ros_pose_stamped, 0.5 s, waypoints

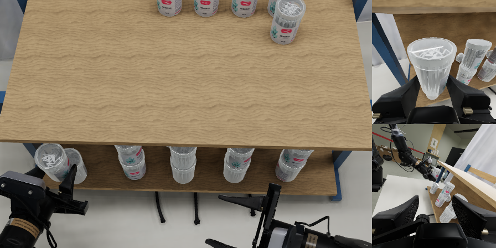R 205 -47 244, 39 91 -14, 87 -32 37, 67. L 338 244 173, 91 -27 -32, -29 -96 -1, 46. Camera 5 20 989, 45 -2 -89, -5 -100 0
right_pose: {position: {x: 0.2052, y: -0.0468, z: 0.2442}, orientation: {x: -0.540, y: -0.527, z: -0.607, w: 0.250}}
right_gripper: {position: 0.0675}
left_pose: {position: {x: 0.3382, y: 0.2435, z: 0.1733}, orientation: {x: 0.805, y: -0.119, z: 0.576, w: 0.081}}
left_gripper: {position: 0.0465}

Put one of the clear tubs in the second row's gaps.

right_pose: {position: {x: 0.2050, y: -0.0471, z: 0.2441}, orientation: {x: -0.541, y: -0.526, z: -0.607, w: 0.250}}
left_pose: {position: {x: 0.2826, y: 0.1199, z: 0.1824}, orientation: {x: 0.697, y: -0.396, z: 0.575, w: 0.163}}
left_gripper: {position: 0.0019}
